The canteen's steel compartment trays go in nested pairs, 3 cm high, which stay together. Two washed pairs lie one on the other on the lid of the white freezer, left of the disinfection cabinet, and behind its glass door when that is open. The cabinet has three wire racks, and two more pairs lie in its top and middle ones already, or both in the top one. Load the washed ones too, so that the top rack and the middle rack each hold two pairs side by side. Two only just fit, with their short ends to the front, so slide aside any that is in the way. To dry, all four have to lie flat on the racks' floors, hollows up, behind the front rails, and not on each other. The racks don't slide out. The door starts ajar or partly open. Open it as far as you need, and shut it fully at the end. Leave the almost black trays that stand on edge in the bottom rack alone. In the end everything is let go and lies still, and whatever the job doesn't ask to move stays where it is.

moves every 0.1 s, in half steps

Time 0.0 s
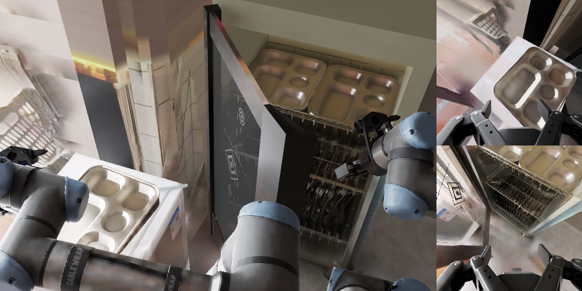C544 R590705438489588546597498526087 L397706413488587547596499527088

R495492509496496501460
R488486517494494503460
R467458534489486507460
R449432548487480508490
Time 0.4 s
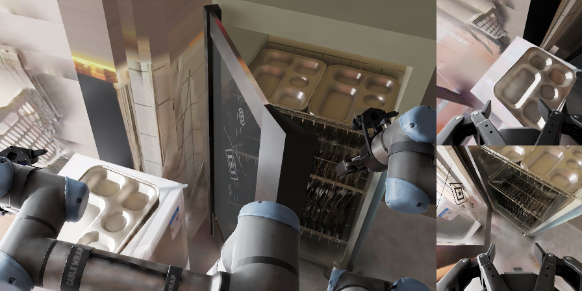C544 R588703440487589543596500529067 L397706413488587547596499527088

R422390557491474511460
R402356560495470511460
R384328558500466512460
R372312552507466511460
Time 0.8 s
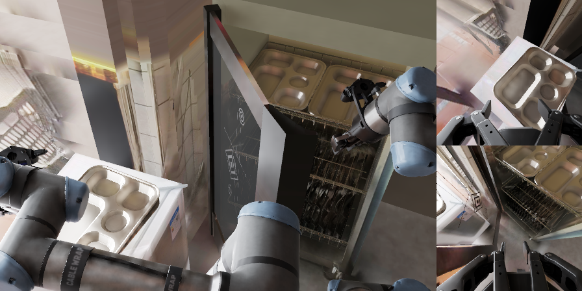C544 R577687447478589539592505540029 L397706413488587547596499527088

R365302545513466512464
R362300539517466510478
R355300530519466510490
R348304523521466511493
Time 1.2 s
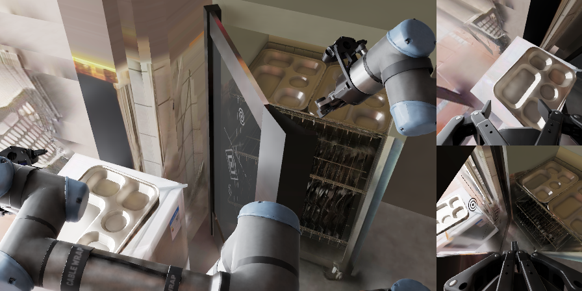C544 R561663452468586540585506553001 L397706413488587547596499527088

R344334504519466507500
R344364490518466504500
R354414471514468500500
R364456456511470495500
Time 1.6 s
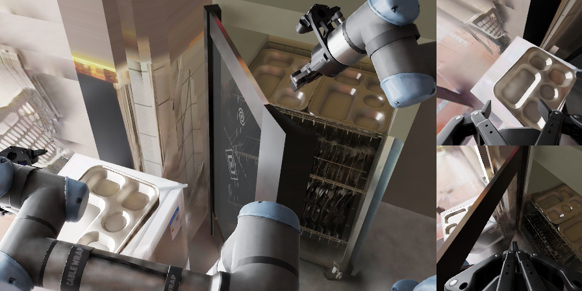C544 R543646452461582541576504565000 L397706413488587547596499527088

R391484456509478495500
R412498461505484495500
R433502469504490497500
R445500477
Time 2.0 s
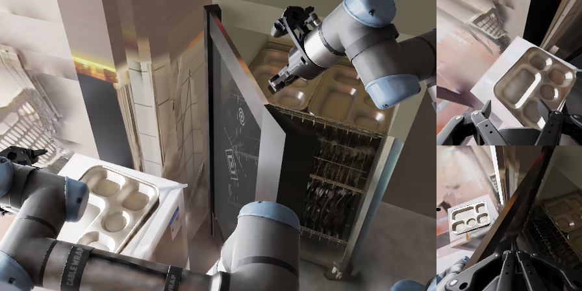C544 R531645447459582540571500571000 L397706413488587547596499527088

R452500482
R454498484
R448498483
R440498482500498500500
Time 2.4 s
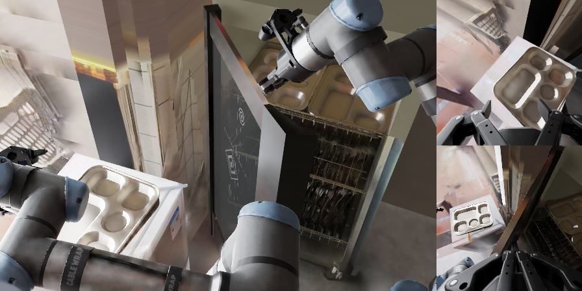C544 R526645445459582540570500571000 L397706413488587547596499527088

R420498480
R402498475500496500500
R380498477500494502500
R362498476500494502500
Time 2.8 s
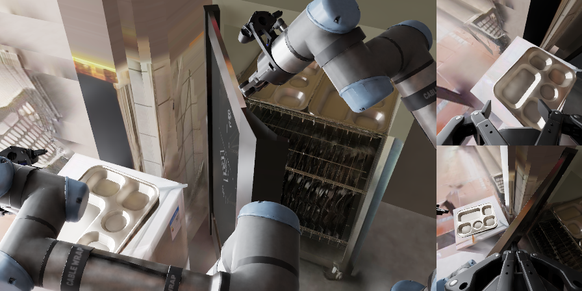C544 R515645442459582539569500572000 L397706413488587547596499527088

R357498482500494502500
R355500485500494500500
R362500490500494500500
R372500496
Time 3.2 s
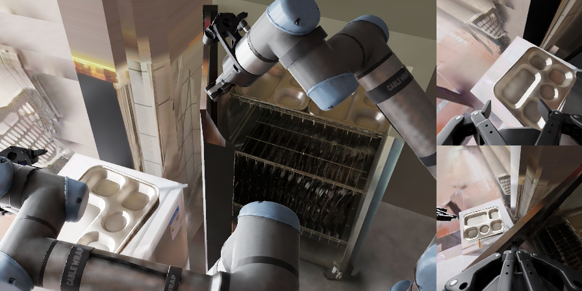C544 R498645440458582538567500574000 L397706413488587547596499527088

R383500501500494500500
R395500505
R408500506
R418500508
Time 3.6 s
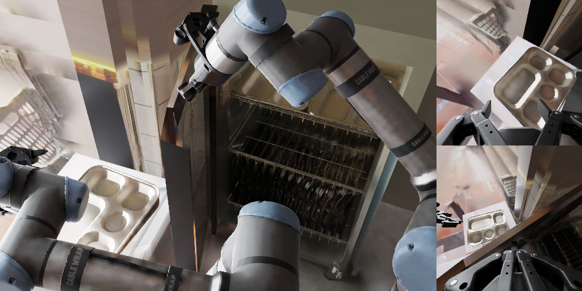C544 R485645441457582537566500575000 L397706413488587547596499527088

R432500509
R442500509500498500500
R457500507
R469500506
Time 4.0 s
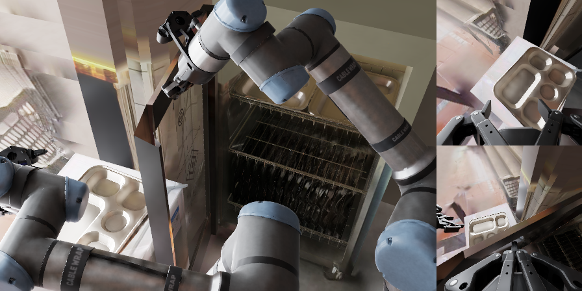C544 R477645442457582537565500576000 L397706413488587547596499527088

R479500503
R488500502
R494500501
hold
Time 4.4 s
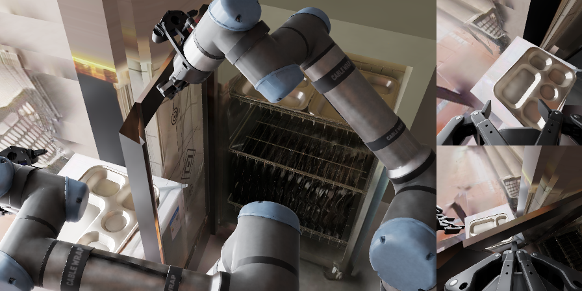C544 R476645442456582537565500576000 L397706413488587547596499527088

hold
hold
hold
hold
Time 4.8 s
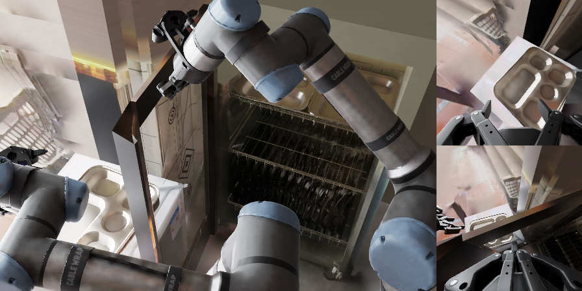C544 R476645442456582537565500576000 L397706413488587547596499527088

hold
hold
hold
hold
R511500495 L495500505503502504460
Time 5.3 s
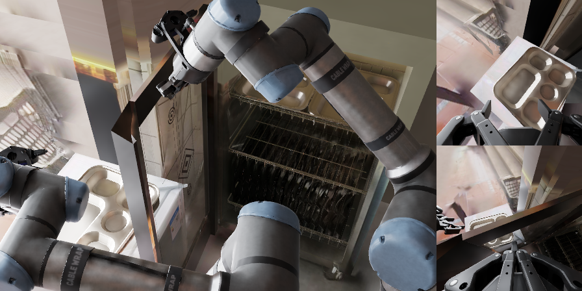C544 R475645442456582537565500576000 L397706413488587547596499527088

R521500491500504498500 L489502511507504511460
R553498479501510496500 L475504523517508524460
R581496466501518496500 L463506534527512538490
R624498447503526494500 L449508548537518555460
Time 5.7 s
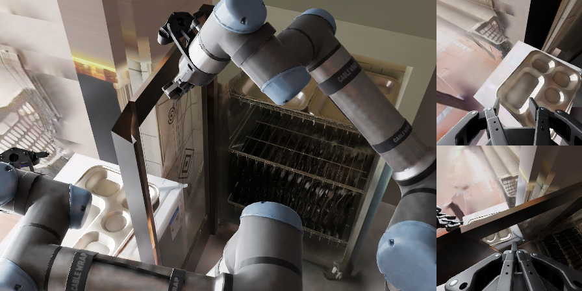C544 R481645440459583539568499574000 L394706416482583553597505524054

R656498433503534492500 L440510557548524567462
R683502423505538493500 L440508557551528575474
R700504417505542495500 L445508555552530579474
R711506412507542495500 L456506545552530579485
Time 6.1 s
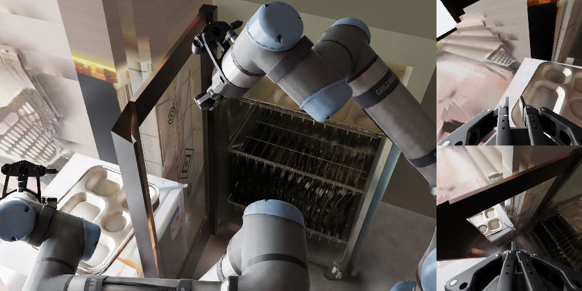C544 R501644431468583546578496562000 L386708423467562571594530518023

R715510411508542497500 L465506536550530579500
R715512409510542497500 L479506524547532577500
R716516407514542500500 L488506513543532574500
R714520404516540500500 L500510500539534570500
